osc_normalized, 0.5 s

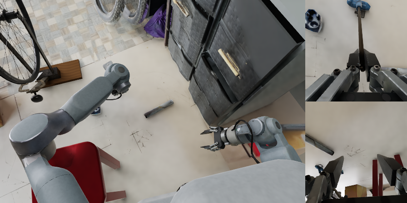R 256 -183 242, 16 52 -84, -96 29 -1, 59. L 591 143 207, 23 5 -97, 36 -93 4, 8. Camera 114 81 1194, 37 -8 -93, -21 -98 0

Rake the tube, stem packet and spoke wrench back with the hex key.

[0.000, 0.000, 0.000, 0.000, 0.000, 0.000, -0.18, -0.292, -0.065, 0.016, -0.014, 0.041, 0.000, 1.00]
